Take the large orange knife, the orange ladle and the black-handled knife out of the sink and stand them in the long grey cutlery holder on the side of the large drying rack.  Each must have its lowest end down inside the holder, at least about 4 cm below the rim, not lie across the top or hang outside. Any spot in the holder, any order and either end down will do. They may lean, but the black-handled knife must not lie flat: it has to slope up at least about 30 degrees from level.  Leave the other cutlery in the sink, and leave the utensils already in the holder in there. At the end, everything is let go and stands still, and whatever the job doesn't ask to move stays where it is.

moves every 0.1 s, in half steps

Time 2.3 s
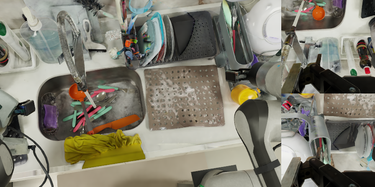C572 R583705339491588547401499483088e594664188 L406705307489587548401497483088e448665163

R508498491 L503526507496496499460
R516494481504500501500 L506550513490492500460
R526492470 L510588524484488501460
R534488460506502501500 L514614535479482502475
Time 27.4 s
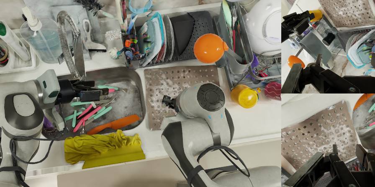C572 R532745317487598517406482530038e586655198 L469715325576557531436561546088e440643192

R349624491455524520500e442386707 L333502446467480532500e529516467
R345626499451526521500 L337498448467480532500
R345628511447526520500 L347496448469480533500
R345632521445528520500 L351494447469480533500
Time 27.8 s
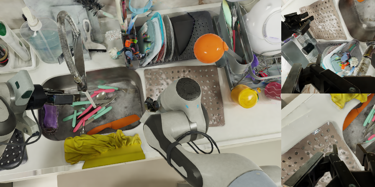C572 R516763315479598501413481546038e579642223 L445717318563573527422556529088e443645190

R349638532445530520500 L363494447472482531500
R350642540445532520500 L372492447474482532500
R352648541448532518500 L383492449476484530500
R354652541450532517500 L393492451478484528500
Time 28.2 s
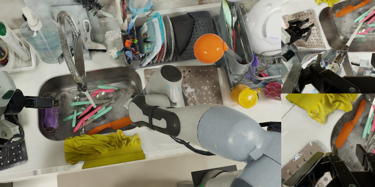C572 R499781319471594483423487562038e570641260 L427718312549584522413547515088e447645191

R355654535453532513500 L405492455479486524500
R358656530457532510500 L413492457481486523500
R365656523462532505500 L422492461484488521500
R369656516467530500500 L430492464484490519500
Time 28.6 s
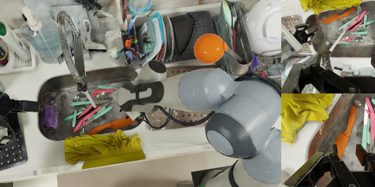C572 R483800323462588472434496575038e562654290 L415718307539590518408539506088e449645192

R373652504471528494500 L450492472487494514500
R377646495475526491500 L467492481490496508500
R386634488480522490500 L480492486493498507500
R395626484484520489500 L484494489493498507500
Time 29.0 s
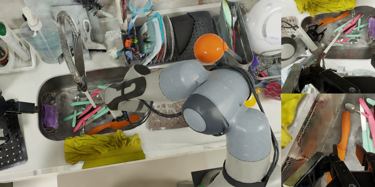C572 R467816323459585466445507584038e552670303 L412718306537591517407536504088e450645193

R408616480486516487500 L484494489495500505500
R419610478488514488500 L484494489495500505500
R431604477492510488500 L487494491495500505500
R439600476494508489500 L491496496
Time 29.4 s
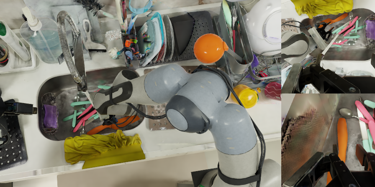C572 R456827320459584465452513587038e543681306 L410717304535592516406535503088e450645193

R452596476496504491500 L496498499
R462590476496502491500
R475576481498502491500
R487562485500500492500
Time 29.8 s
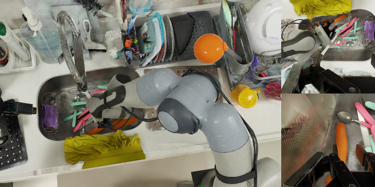C572 R450833318460584464455516588038e538687306 L410717304534593515406534502088e451645193

R494550489499500494500
R500544490499498494500
R500540488499498494500
R503542486499498494500
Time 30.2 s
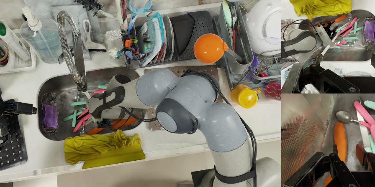C572 R450835318460584464455516588038e537689307 L410717304534593514406534502088e451644193

R501538486499498494500
R498530489
R497516495
R498504502
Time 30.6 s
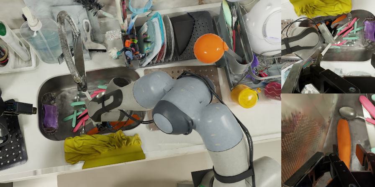C572 R450840316462585463455518587038e535692306 L410717304534593514406534502088e451644193

R499494504
R503492505
R504492501
R504494499
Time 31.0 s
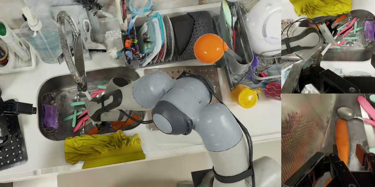C572 R449840317462585464455517588038e534693306 L410717304534593514406534502088e451644193

R504494499
R504494499
R504494499
R504494499
R504494499
R505494497
R507494497
R507496495
R507498495
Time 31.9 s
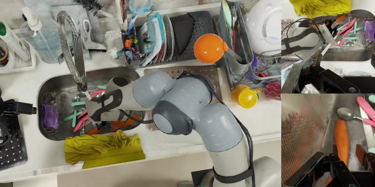C572 R449839317462585464455517588038e535692306 L410717304534593514406534502088e451644193

R505498495
R503498496
hold
hold
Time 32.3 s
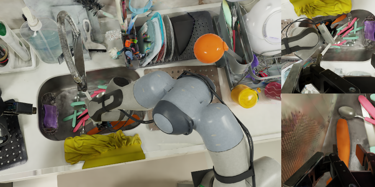C572 R450839317463585464455517588038e535692306 L410717304534593515406534502088e451644193

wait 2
R494504497
R491508494
R487514491
R485518491
R483524491
R481528490
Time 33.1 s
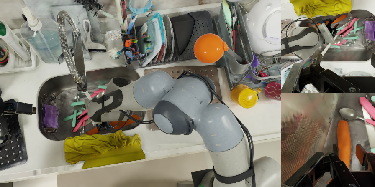C572 R450839316462585463455517587038e535692306 L410717304534593515406534502088e451644193

R478532490
R477532492
R476534495
R474536497
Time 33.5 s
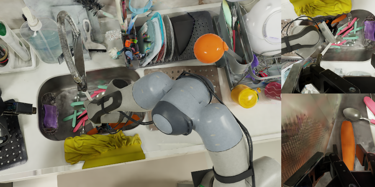C572 R450840314463585462454519587038e534693306 L410717304534593515406534502088e451644193

R471540501
R469542500
R467544500
R469538502
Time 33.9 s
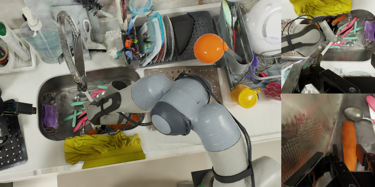C572 R449842313463585462454519587038e533694306 L410717304534593515406534502088e451644193

R469538502
R469536504
R471536505
R471536505
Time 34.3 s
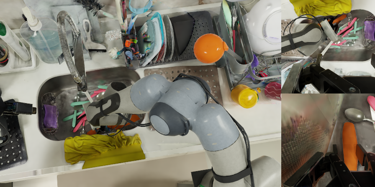C572 R448844312463585462454519587038e532696306 L410717304534593515406534502088e451644193

R473536503
R473536503
R475532505
R475530505
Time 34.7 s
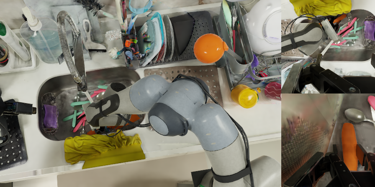C572 R447845312463585462454519587038e532697306 L410717304534593515406534502088e451644193

R477528506
R478528506
R478528506
R478526506
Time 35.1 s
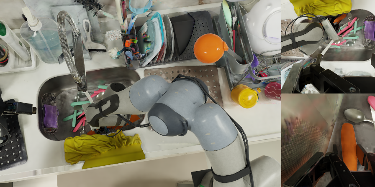C572 R447845312463585462454518587038e532698306 L410717304534593515406534503088e451644193

R480524506
R485518505
R493510507
R499502506
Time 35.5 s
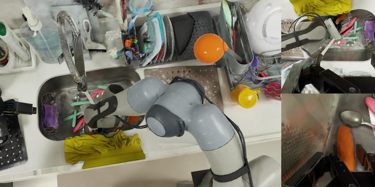C572 R444848312462585464455517588038e530701306 L410717304534593515406534503088e451644193

R500500500
R500500500
hold
hold
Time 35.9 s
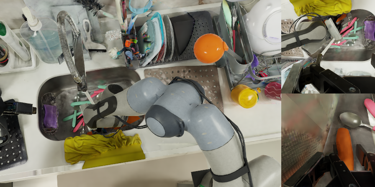C572 R443848312462585464455517588038e530702306 L410717304534593515406534503088e451644193

R506500499
R506500499
R506500499
R509498498
R509498496
R509498496
R509498496
R509498496
R509498496
R509498496500500500461
R509498496500500500461
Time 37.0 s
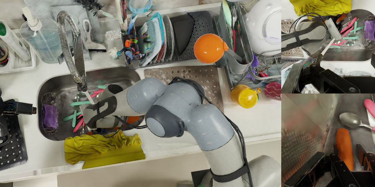C572 R443848312462585464455517588032e530702306 L410717304534593515406534503088e451644193

R509498496500500500463
R509498494498500500474
R509498494498500500474
R509498494498500500474
R509498494
R509498494
R509498494
R509498494
R509482496500498500490
R511468498502494498490
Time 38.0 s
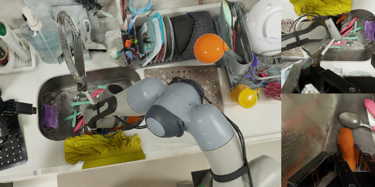C572 R443848312462585464455517588026e530701306 L410717304534593515406534503088e451644193

R512446502506490501490
R511424506510486502490
R508400514515478507490
R509384516519472508490
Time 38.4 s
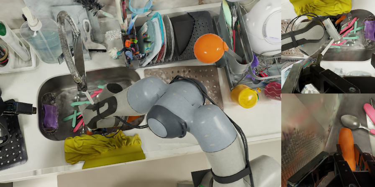C572 R443842313463586466450512586026e531695304 L410717304534593515406534503088e451644193

R513372517522466510490
R519368516526462511490
R528366514528458512490
R536364515530458512490
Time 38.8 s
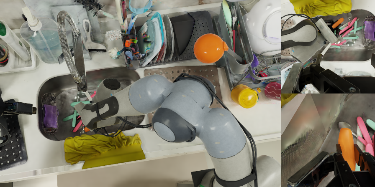C572 R444826316464589471435499576026e534682300 L410717304534593515406534503088e451644193

R546362515532460512490
R555360513532462512490
R560372507529470510490
R562382504523476508490
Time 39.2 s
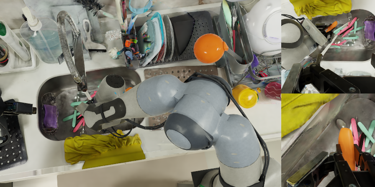C572 R448812319464591478425486565026e540670295 L410717304534593515406534503088e451644193

R547416499515484505490
R531444498509488504490
R515466497506492503490
R504478499503494505490
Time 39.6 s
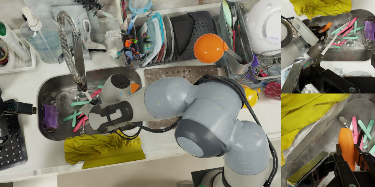C572 R454804319465592481422482560026e546661290 L410717304534593515406534503088e451644193

R498482502503494505490
R495480503501496504490
R497482504
R499484504
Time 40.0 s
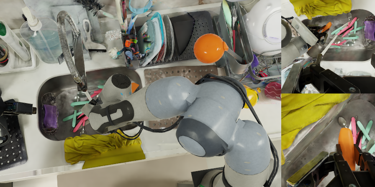C572 R454802319463591482422480559026e546661290 L410717304534593515406534503088e451644193

R500488502
R500494498
R501498494
R503500494
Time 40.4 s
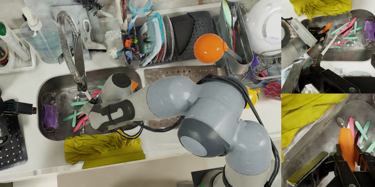C572 R454801319463591482422480559026e547660290 L410717304534593515406534503088e451644193

R503502496
hold
hold
hold
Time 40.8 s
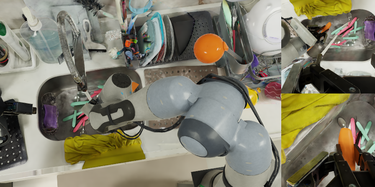C572 R454801319463591481421480559026e548660290 L410717304534593515406534503088e451644193

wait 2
R521476508502502500490
R540452514502504502490
R563414520502506502490
R577386523501508504490
R579362525503508507490
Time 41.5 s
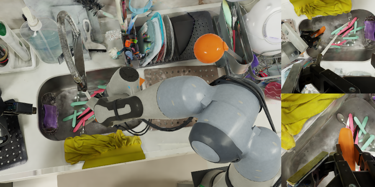C572 R462791323462591483423479561026e554653285 L410717304534593515406534503088e451644193

R575350525503508507490
R565348523505506507490
R556348525504506509490
R548348526504506511490
